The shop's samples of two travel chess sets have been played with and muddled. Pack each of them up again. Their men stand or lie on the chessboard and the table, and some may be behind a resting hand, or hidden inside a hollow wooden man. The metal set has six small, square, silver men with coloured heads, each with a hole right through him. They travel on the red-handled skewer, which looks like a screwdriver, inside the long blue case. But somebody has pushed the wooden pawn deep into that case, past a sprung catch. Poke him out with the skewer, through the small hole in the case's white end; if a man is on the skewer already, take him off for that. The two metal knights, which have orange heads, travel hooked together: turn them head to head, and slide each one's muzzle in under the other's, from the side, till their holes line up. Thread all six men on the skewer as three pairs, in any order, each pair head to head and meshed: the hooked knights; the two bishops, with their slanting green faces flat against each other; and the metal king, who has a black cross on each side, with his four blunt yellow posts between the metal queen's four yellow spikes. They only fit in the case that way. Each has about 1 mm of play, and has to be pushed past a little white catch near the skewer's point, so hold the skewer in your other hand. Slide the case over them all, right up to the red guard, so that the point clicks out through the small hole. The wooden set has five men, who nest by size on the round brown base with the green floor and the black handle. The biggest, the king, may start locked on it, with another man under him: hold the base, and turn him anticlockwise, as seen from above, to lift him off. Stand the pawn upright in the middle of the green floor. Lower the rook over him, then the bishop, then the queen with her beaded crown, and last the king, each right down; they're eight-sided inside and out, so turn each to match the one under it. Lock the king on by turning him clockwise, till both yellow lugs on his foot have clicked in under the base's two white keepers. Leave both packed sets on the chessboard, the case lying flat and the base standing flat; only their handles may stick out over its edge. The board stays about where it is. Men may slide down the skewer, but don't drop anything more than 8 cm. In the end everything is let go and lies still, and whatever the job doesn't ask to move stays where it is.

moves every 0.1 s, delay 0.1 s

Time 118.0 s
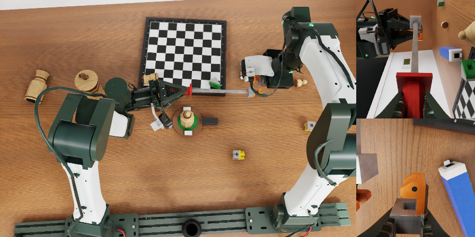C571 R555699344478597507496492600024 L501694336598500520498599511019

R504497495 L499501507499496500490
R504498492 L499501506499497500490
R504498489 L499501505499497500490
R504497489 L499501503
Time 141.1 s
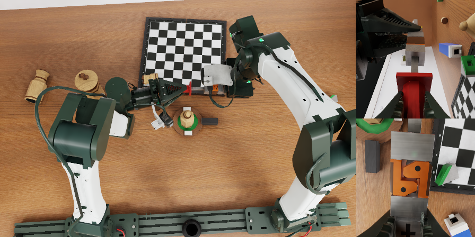C571 R528698337477597507496492600024 L500694337597500523498599510020

R497498501
R497498501
R497498501
R497499501
R498498501
R498498501
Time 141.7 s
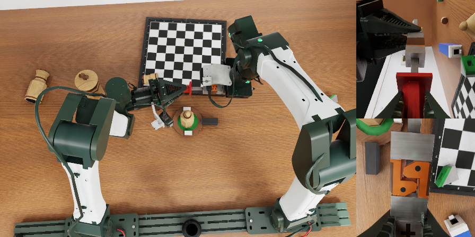C571 R527698337477597507496492600024 L500694337597500523498599510020

R499499501
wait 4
R499499500500500501540
R499499500500500501540
R500499499500500500531
R503502498
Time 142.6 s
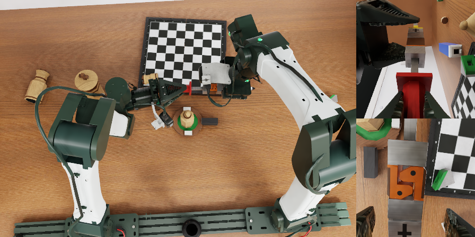C571 R526697337474596508496491599063 L500694337597500523498599510020

R504502498
R504502498
R504502498
R505490498501500499500
R507479497503500499500
R510464498504501500500
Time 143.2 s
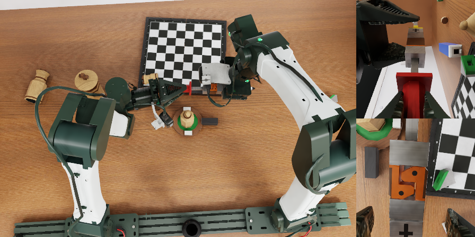C571 R527697336475597506496493600063 L500694337597500523498599510020

R512452500506501500500
R510457502506501501500
R513476504502508498492 L493503501498497503490
R517493502497515495492 L486507503496494506490
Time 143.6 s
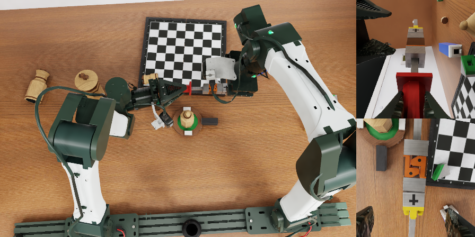C571 R528685335475596509497490599060 L500696337597501523497600506020

R519503502495522494500 L481505504498491508490
R521508503494527493500 L479499507502490509490
R522504502496529493500 L482496508506492506490
R522499499498530494500 L488494506508495504490
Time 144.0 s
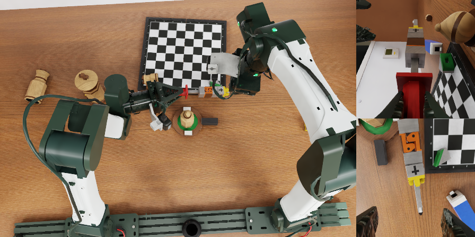C571 R532685335482598509518494598056 L497699337595512530489599496020

R523500499498531494500 L492496503506497502490
R524502496497531493500 L493496502504498501490
R525506495497531492500 L494495502504499500490
R524510494496531492500 L494495502504499500490
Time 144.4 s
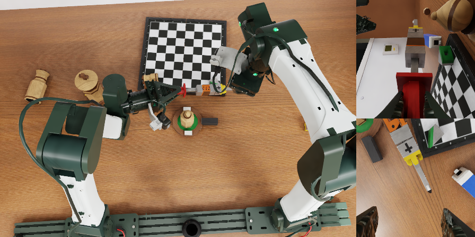C571 R537686335491599510544495590056 L496699338594513532487599499020

R525513493496531492500 L495496501503499500490
R525514493496531491500 L497497500
R525516493496531491500 L499498500
R525517493497531490500
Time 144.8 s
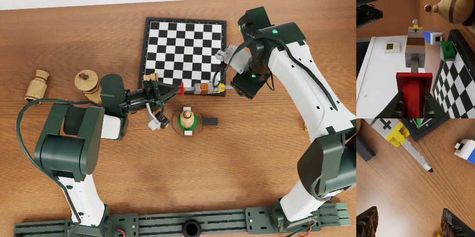C571 R541688334499600509567494574056 L495698338594512533487599501020

R526518492497531490500
R526516492498531490500
R526509493501531491500
R526503493504531492500
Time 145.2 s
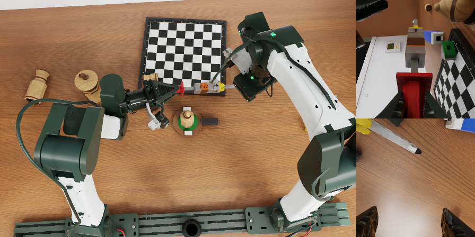C571 R546691332509599507584489552056 L495698339594512533487599501020

R526505493504531491500
R526507493504531491500
R525509494504531490500
R525510494504531490500
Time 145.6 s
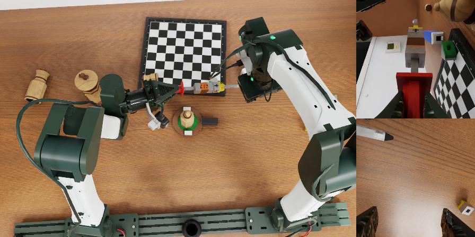C571 R551694330518598505595482527056 L495698339594512533487599501020

R525512494504530489500
R526514493504530489500
R526514493505530488500
R527513493505529488500
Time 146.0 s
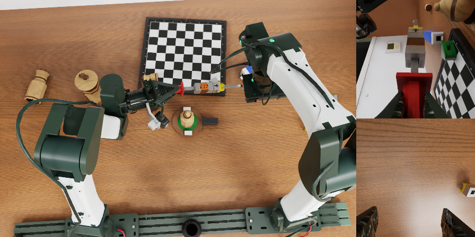C571 R555696329527596503596473499056 L495698339594512533487599501020

R526512493506529488500
R527512493507529488500
R526511493508529487500
R526511492508529487500
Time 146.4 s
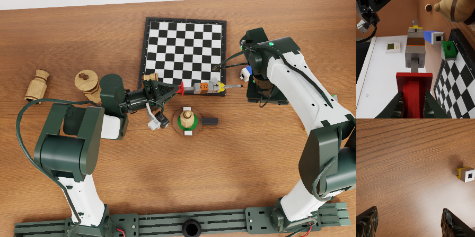C571 R560698327535594501590467471056 L495698338594512533487599501020

R526510492509528487500
R526510492510528487500
R527510492511527486500
R527509492511527486500
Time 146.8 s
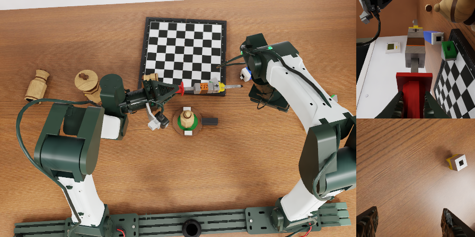C571 R565700326544590500576463446056 L495698338594512533487599501020

R526508491512527486500
R526508491512526486500
R526508491513526485500
R526508491513525485500
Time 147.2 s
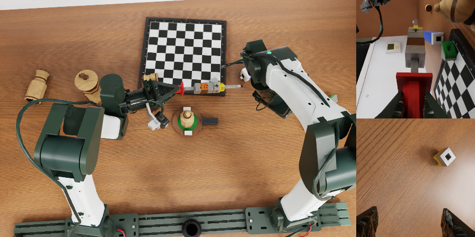C571 R569701324552585498556464425056 L495698338594512533487599501020

R526508491514525485500
R526507491514525485500
R526507491515524485500
R525507491516524485500
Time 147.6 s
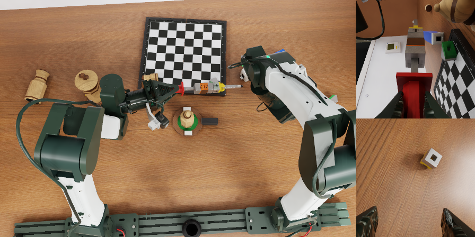C571 R574703322560580496533471410056 L495698338594512533487599501020

R525508490516523485500
R524508490517522484500
R525510490517522484500
R527510490517521484500
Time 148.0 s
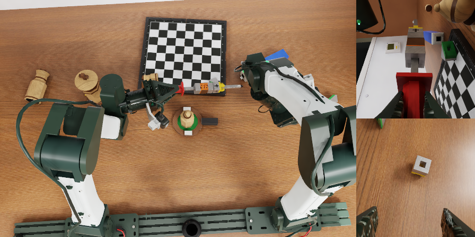C571 R578706320567574495510485402056 L495698338594512533487599502020

R527513492513516486500
R525513492509511489500
R522512492504506491500
R520509492501504492500
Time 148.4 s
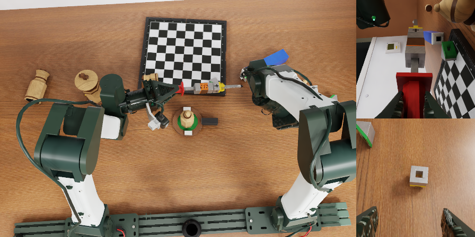C571 R583710319571570496495499400056 L495698338594512533487599502020

R518508492499503493500
R517508493499502493500
R516508493498502494500
R516508492498501494500
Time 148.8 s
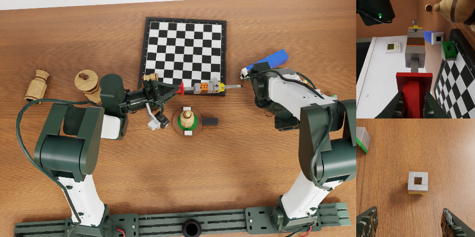C571 R586713319572569495493501400056 L495698338594512533487599502020

R515507492498501494500
R513505491497501494500
R511503492496500494500
R510502493497500494500
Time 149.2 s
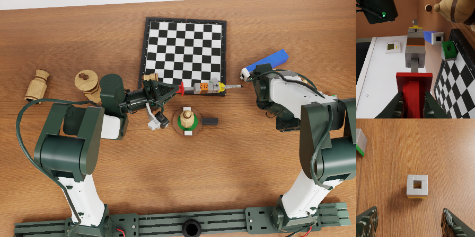C571 R587714319573568495491502400056 L495698338594512533487599502020

R510502493497500495500
R510502493497500495500
R510502492497500495500
R508501494497500496500
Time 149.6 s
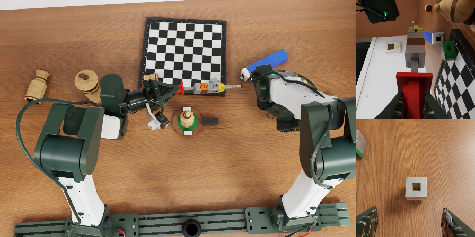C571 R588715318574567494491501400056 L495698338594512533487599502020

R505500497498499497500
R502499500
R501499500
hold
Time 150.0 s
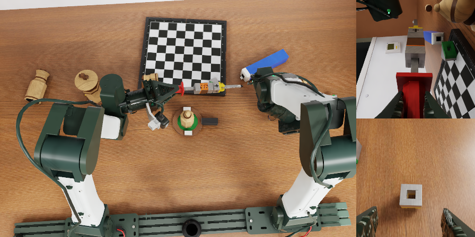C571 R590714317576565493492500400056 L495698338594512533487599502020

hold
hold
R508511499500501500500
R516521499501502501500
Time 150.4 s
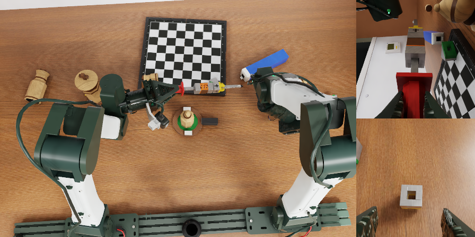C571 R590715318576565494492501400056 L495698338594512533487599502020

R519524495
R517521494497500500500
R509512496496499500500
R504505497496498499500
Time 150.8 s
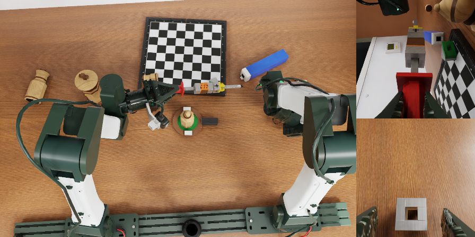C571 R596723317575565493489501401056 L495698338594512533487599502020

hold
hold
hold
hold
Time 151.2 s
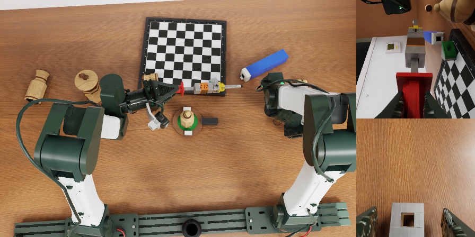C571 R596723316576565492490500400056 L495698338594512533487599502020

hold
hold
R499500501500500500460
R500500501500500500460
R500500501501500500465
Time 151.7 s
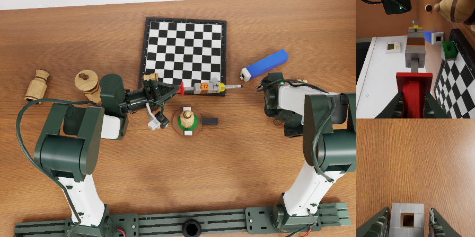C571 R596723316576565492490499400024 L495698338594512533487599502020

R500499501501500501477
R500499500500500501477
R499500500500500501477
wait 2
R499487508504501501490 L507495502501505498490
R499475515508501501490 L514491504502511495490
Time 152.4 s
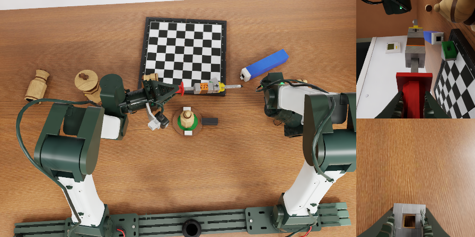C571 R596723316576564492491499400024 L495698338594511533487599502020

R497462517509500504490 L519487507503515493490
R495452518510500507490 L520486507502516491490
R490461517509499514490 L516491502499512494490
R486474518508498520490 L513498498495509497490
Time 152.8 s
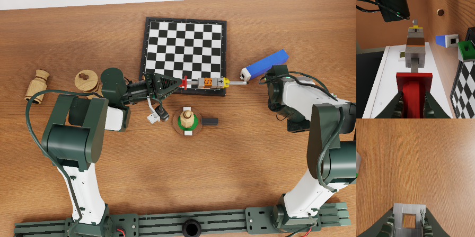C571 R595712319573569496491504401024 L498693342598502522496599511020

R482484517506497525490 L510499497495505499490
R480487516505496527490 L508499499497503499490
R478488517505496528490 L508500501497502499490
R477489518504495529490 L508500501497502499490
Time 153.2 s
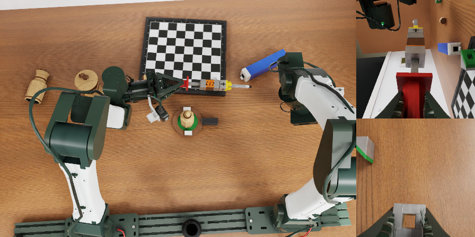C571 R591709322554584499491505401024 L499693341598502519497600508020

R476490518504495530490 L506500501
R475490518504495530490 L503499501
R475489518505495530490
R474489519505495530490
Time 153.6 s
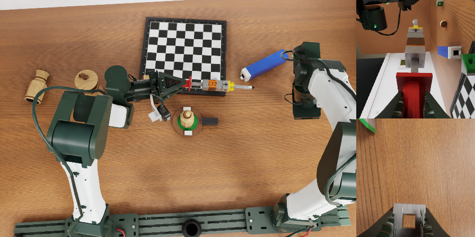C571 R585708325529596500492503400024 L500693341599501517498600506020

R474489519505495530490
R473488519505495530490
R473489518505496531490
R473488518505496531490
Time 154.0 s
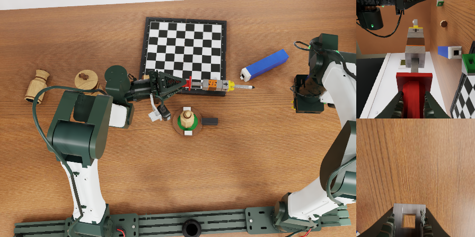C571 R580705328502600503494503400024 L500693341599501517498600506020

R472488518505496531490
R471489517505496531490
R471489516505496531490
R472487515505496532490
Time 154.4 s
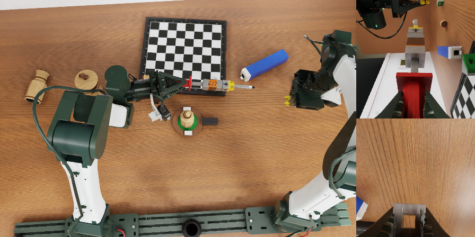C571 R574704331474597503495502400024 L500693341599501517498600506020

R472485517506497532490
R473483519507497532490
R470482520507497531490
R470481519508498529490
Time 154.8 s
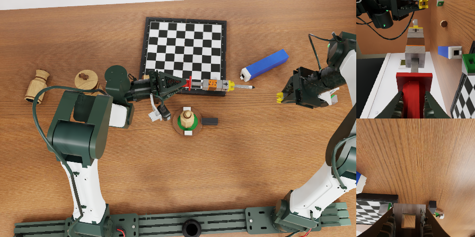C571 R567703333448585503497501400024 L500693341599501517498600506020

R474482518507499524490
R477483514506500517490
R480485513505500511490
R482488510504501508490
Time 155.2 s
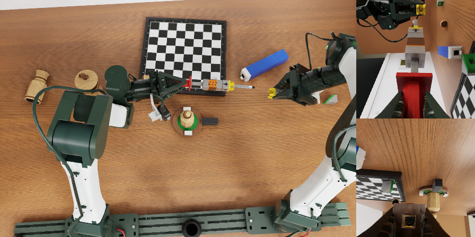C571 R562701335435576505497504400024 L500693341599501517498600506020

R482489509503501507490
R483490507502501506490
R483490505502501506490
R483491504502501506490
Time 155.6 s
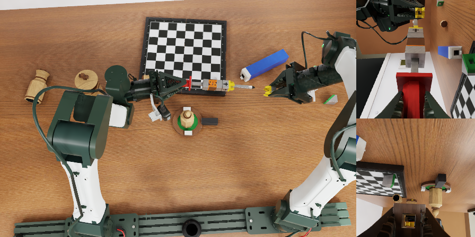C571 R558700337434575505498505400024 L500693341599501517498600506020

R485491503501502506490
R487490502501502505490
R490489502501502505490
R491489502501501505490
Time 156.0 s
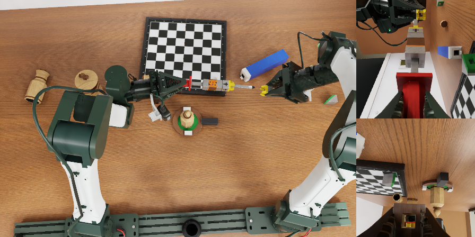C571 R556701337433574505498505400024 L500693341599501517498600506020

R492489502502501505490
R492489503502501504490
R493490502502501504490
R495492501502501503490
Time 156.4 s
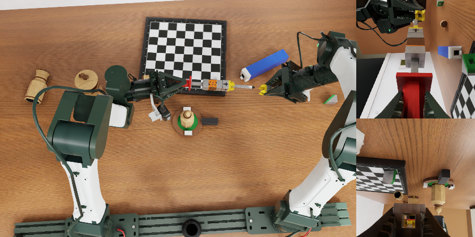C571 R555699337431572506497505400024 L500693341599501517498600506020

R498494501
R500498500
hold
hold
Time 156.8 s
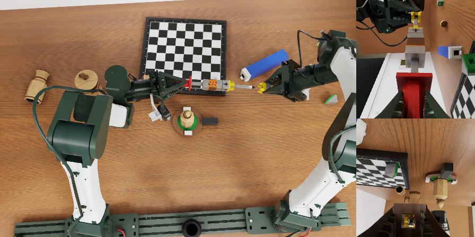C571 R554698338430571507496506400024 L500693341599501517498600506020

hold
R498501499500500501490
R496500500500499502490
R493499500500499504490
R492499500500499505490
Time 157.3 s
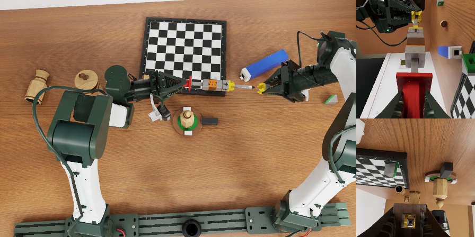C571 R554698337429570508496506400024 L500693341599501517498600506020

R493500500500499504490
R495501500
R497502500
R498502500
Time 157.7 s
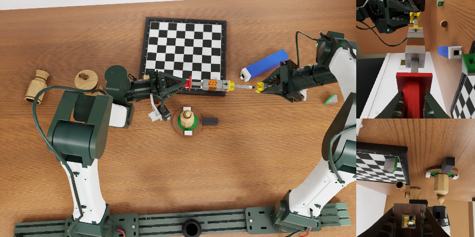C571 R552697337427568508496507400024 L500693341599501517498600506020

R498503500
R499503500
R499503500
R499503500
R500503500
R500503500
R500503500
R500502500
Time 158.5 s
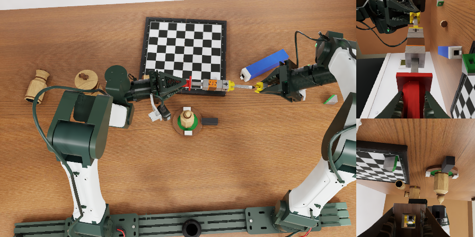C571 R552697337426567507496507400024 L500693341599501517498600506020

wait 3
R497500500
R494501500
R490500500500501499490
R488499499498501498490
